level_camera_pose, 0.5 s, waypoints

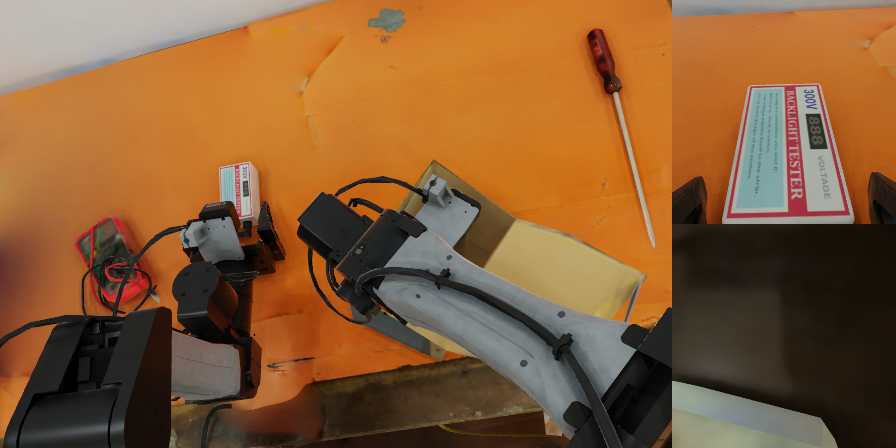R -17 657 166, 18 94 30, 82 2 -57, 33. L -286 684 260, -10 30 95, 99 0 11, 80. Camera 713, -19 93 32, 98 20 0
R496664292518594530582502443033 L429671315490530595599500511080

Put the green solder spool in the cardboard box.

R496667292519594528583500444013 L429671315490530595599499511080
